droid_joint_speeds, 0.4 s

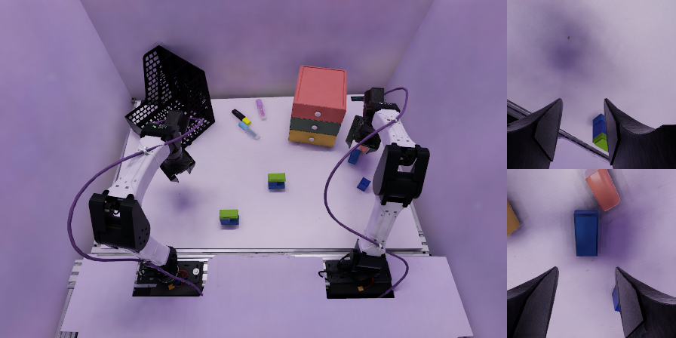R joints -8 115 97 -52 7 17, 429 -369 86, 32 -16 -94, -43 -90 1, 60. L joints -11 88 78 -69 -15 -51, 285 268 149, 23 22 -95, 67 -74 -1, 43. Camera -185 8 952, 52 2 -86, 0 -100 -2

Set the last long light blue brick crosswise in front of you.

[-0.01, 0.02, 0.01, 0.01, 0.00, 0.00, 0.28, 0.00, 0.00, 0.00, 0.00, 0.00, 0.00, 0.47]
